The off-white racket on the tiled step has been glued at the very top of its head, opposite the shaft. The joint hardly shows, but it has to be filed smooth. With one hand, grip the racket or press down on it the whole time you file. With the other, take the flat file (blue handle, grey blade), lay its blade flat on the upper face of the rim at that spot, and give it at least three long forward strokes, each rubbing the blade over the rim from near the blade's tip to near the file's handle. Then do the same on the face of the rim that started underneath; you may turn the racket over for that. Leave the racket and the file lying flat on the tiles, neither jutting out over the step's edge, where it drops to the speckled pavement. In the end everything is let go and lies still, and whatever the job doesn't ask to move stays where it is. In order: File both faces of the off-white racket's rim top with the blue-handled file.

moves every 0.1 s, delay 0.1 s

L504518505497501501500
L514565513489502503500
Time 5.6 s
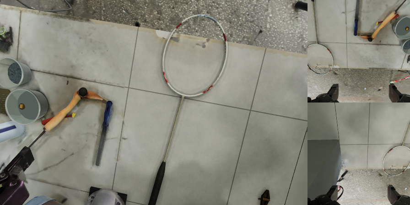C598 R575559204509588546402500521088 L442561228506589546401499515088

L522630516479504505500
L520622514480504504500
L518667501473505505500
L511629495479504504500
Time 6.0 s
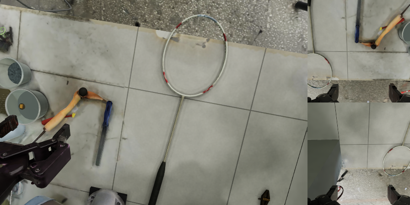C598 R575559204509588546402500521088 L447583232504594534402498518088

L504658476474504504500
L500619476480503503500
L495629461477503503500
L492609459480503503500
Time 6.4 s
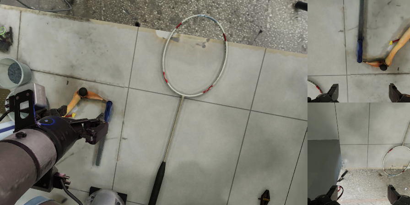C598 R575559204509588546402500521088 L449617229502599515402499522088

L493581466485502502500
L495552476490501501500
L497528486495501501500
L498514493
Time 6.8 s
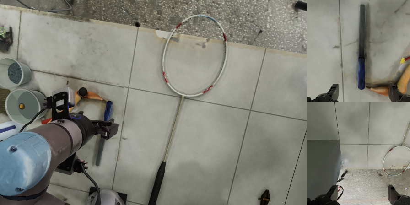C598 R575559204509588546402500521088 L447638221500600501403500524088

L499507497
L499503498
hold
hold
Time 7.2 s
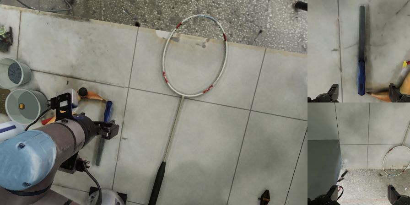C598 R575559204509588546402500521088 L447641220500600500403500524088

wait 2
R499504502
R494514509498500503500
R486531518496500506500
R474551529493500509500
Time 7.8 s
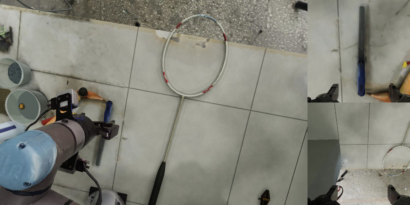C598 R575560204509589545402499521088 L446641219499600500403500524088

R459572538489501512500
R442592544486501513500
R423610544482501513500
R434589533486501510500
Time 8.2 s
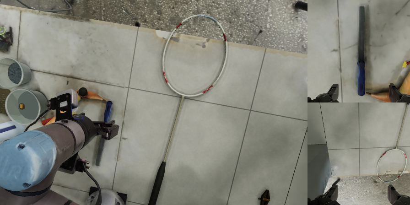C598 R566575213501592538403492521088 L446641219500600500403500524088

R420598526484501508500
R407605515482501505500
R424585508486501503500
R411594498484501501500
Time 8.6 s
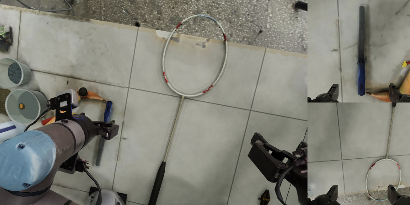C598 R548599220493596525404487524088 L447640220500600500403500524088

R404599486484501499500
R423579485487501499500
R419583474487501497500
R421580465487501495500
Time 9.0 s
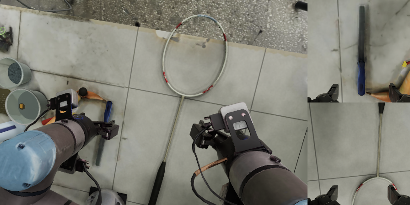C598 R524623219493599512404490526088 L447640220500600500403500524088

R424579459488501494500
R433570458490501494500
R449554464493500494500
R467535474495500496500
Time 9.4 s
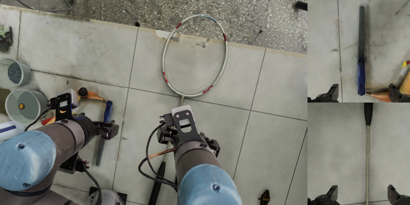C598 R509639211497600503404496527088 L447640220500600500403500524088

R481521484497500497500
R491511491
R496505496
R498503498
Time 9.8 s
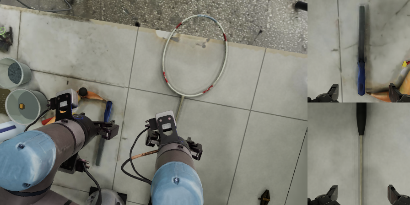C598 R503646206500600500404500527088 L447640220500600500403500524088

hold
hold
hold
hold
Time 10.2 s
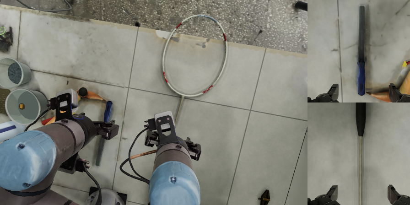C598 R502646206500600500404500527088 L447641220500600500403500524088

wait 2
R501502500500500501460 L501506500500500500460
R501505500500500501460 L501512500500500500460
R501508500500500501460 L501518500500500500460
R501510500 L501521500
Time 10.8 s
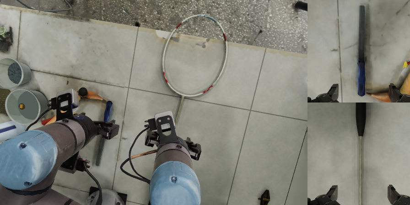C598 R502647206500600500404500527083 L447642220500600500403500524083

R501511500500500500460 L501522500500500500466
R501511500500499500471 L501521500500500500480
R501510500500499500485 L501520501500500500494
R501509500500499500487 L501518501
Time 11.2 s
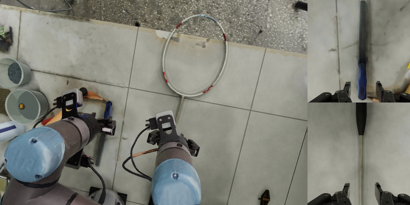C598 R502649206500600500404500527045 L447647220500600500403500524047

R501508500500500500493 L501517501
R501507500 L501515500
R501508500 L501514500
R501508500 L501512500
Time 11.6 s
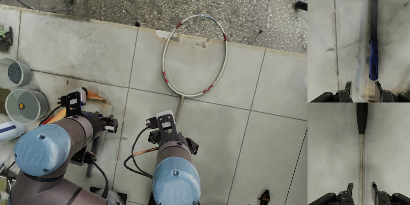C598 R503651206500600500404500527035 L447651220500600500403500524044

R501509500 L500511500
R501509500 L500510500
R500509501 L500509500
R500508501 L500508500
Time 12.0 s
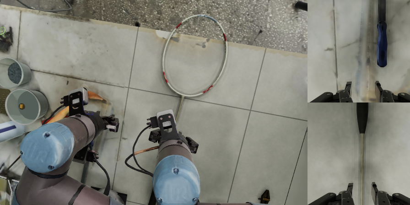C598 R503653205500600500404500527035 L447654220500600500403500524044

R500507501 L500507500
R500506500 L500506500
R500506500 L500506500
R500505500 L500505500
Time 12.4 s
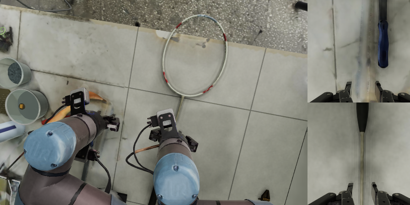C598 R503655206500600500404500527035 L447656220500600500403500524044

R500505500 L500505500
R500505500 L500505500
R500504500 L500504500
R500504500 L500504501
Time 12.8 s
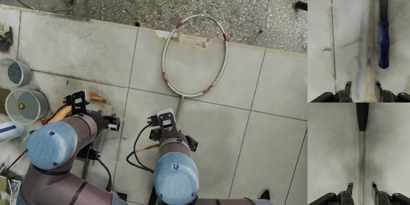C598 R503657206500600500404500527035 L447657220500600500403500524044

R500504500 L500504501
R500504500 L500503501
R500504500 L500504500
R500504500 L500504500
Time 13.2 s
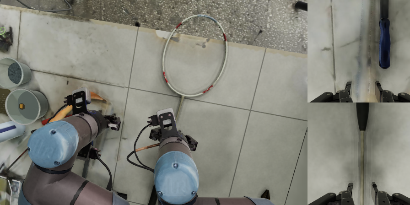C598 R503657206500600500404500527035 L447658220500600500403500524044

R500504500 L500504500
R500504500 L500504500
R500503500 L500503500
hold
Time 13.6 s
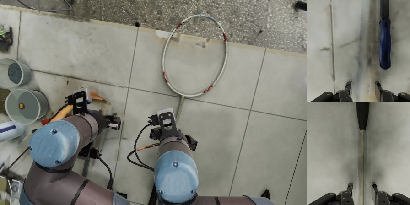C598 R503658206500600500404500527035 L447659220500600500403500524044

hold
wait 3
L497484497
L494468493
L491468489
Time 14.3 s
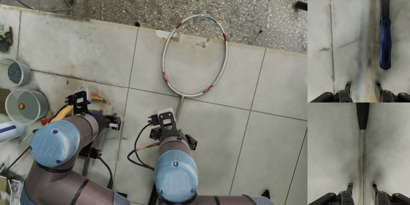C598 R503659206500600500404500527035 L447658219499600500403500524044

L489474486
L487484483
L486492482
L485497481
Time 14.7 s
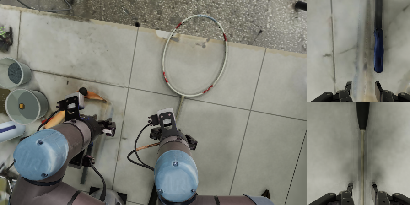C598 R503659206500600500404500527035 L444652216500600500403500524044

L484499481
L484500480
L484501480
L484501480
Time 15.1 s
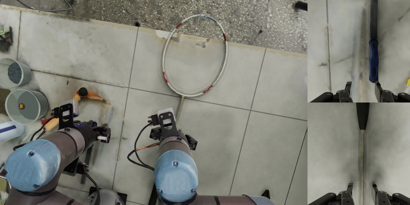C598 R503659206500600500404500527035 L441652212500600500403500524044

L485501481
L485501481
L486501482
L487501484
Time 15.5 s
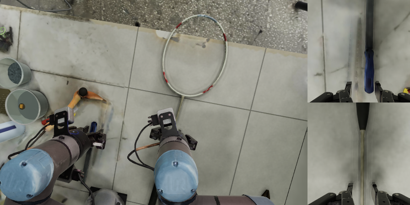C598 R503659206500600500404500527035 L437652207500600500403500524044

L488501485
L489501487
L490500488
L493500491
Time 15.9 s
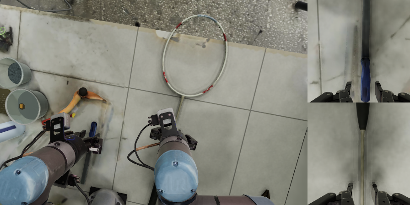C598 R503659206500600500404500527035 L434652203500600500403500524044

L495502494
L497505496
L498507498
L499508499
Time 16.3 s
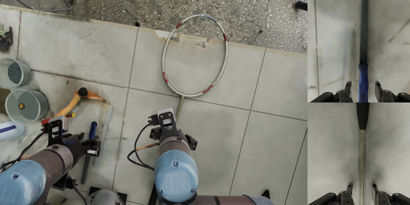C598 R503659206500600500404500527035 L433653202500600500403500524044

L499508499
L499508500
L500507500
L500506500
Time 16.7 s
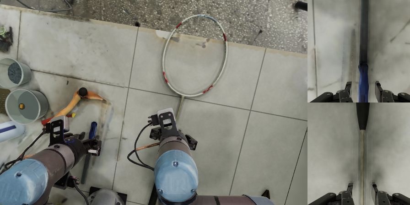C598 R503659206500600500404500527035 L433655202500600500403500524044

L500506500
L500505500
L500505500
L500504500
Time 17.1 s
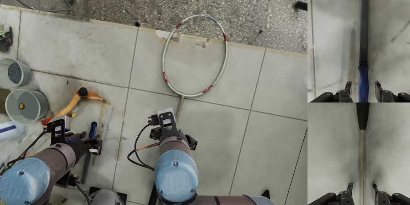C598 R503659206500600500404500527035 L433656202500600500403500524044

L500504500
L500504500
L500504500
L500503500
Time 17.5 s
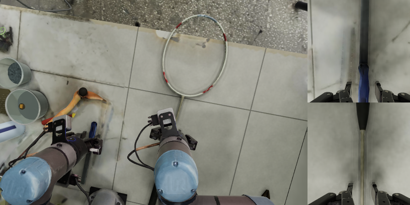C598 R503659206500600500404500527035 L433657201500600500403500524044

L500503500
L500503500
L500504500
L500504500
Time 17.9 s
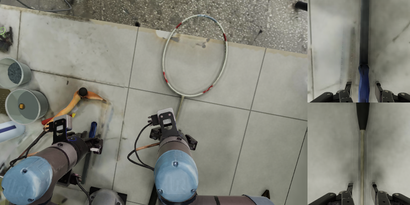C598 R503659206500600500404500527035 L433658201500600500403500524044

L500503500
L500502500
hold
hold
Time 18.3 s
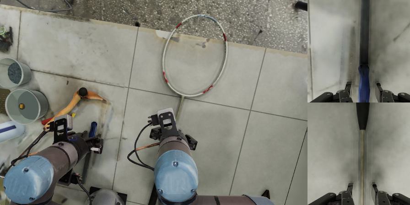C598 R503659206500600500404500527035 L433659201500600500403500524044

hold
hold
R500500500500500500465 L500500500500500500460
R500500500500500500465 L500500500500500500460
R500500500500500500465 L500500500500500500460
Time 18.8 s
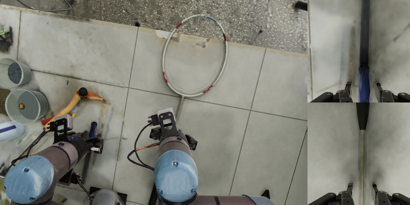C598 R503659206500600500404500527035 L433659201500600500403500524044

hold
R500500500500500500474 L500500500500500500466
R500500500500500500488 L500500500500500500480
R500500500500500500493 L500500500500500500482
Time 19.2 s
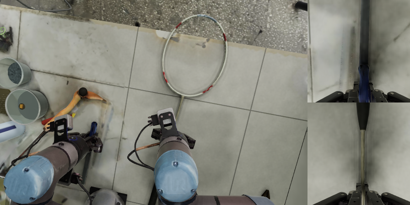C598 R503659206500600500404500527007 L433659201500600500403500524019

R500500500500500500493 L500500500500500500482
R500500500500500500493 L500500500500500500482
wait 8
R500497500 L500494500
R500495500 L500488500
R500493500 L500482500
R500491500 L500477502
R500490500 L500475501
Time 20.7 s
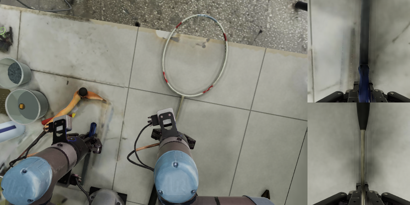C598 R503658206500600500404500527007 L433657201499600500403500524019

R501490505500494500493 L500478504
R501491511500489500493 L500481507
R502491516500484500493 L499484509
R503491520500481500493 L499485511
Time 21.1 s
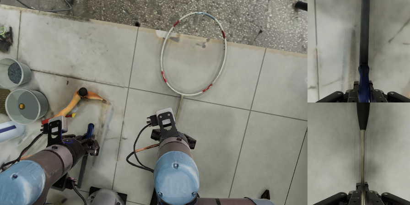C598 R503656207500600500403500523007 L433652202499600500403500524019

R504492521500479500493 L499486512
R505493520500479500493 L499487512
R507494520500477500493 L499487513
R509496520500475500493 L499486514
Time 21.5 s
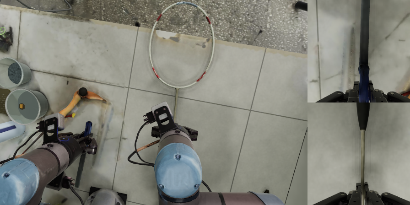C598 R504653212500600500400500505007 L432648205500600500403500524019

R508497516500479500493 L499489512
R510499515500477500493 L499488513
R513499514500476500493 L499487514
R511500511500480500493 L500489511
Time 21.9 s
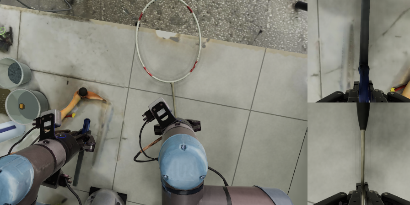C598 R506652216500600500401500488007 L432646207500600500403500524019

R514500510500478500493 L499488512
R516501509500477500493 L499487513
R514501507500481500493 L499489511
R516501506500479499493 L499492508
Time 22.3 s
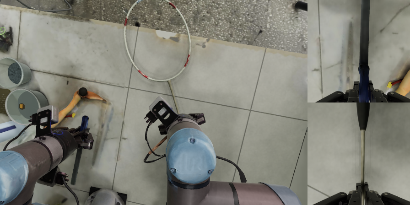C598 R509652219499600500406500467007 L432643210500600500403500524019

R518501505500478499493 L500495505
R517501504500481499493 L500497503
R519501503500480500493 L500498502
R520502501499480500493 L500498502
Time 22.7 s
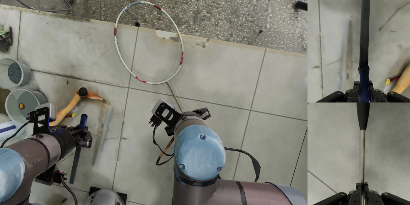C598 R513652220500600500411500453007 L432642211500600500403500524019

R520502500499480500493
R521504498499480500493
R520505497500481500493
R520506497500483500493
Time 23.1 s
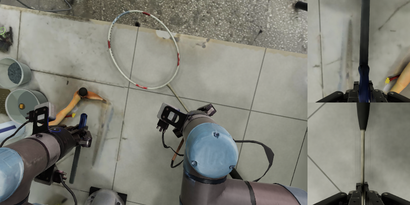C598 R518653220500600500422500438007 L432641212500600500403500524019

R518506497500484500493
R515505497500488500493
R513504497500489500493
R512504496500491500493
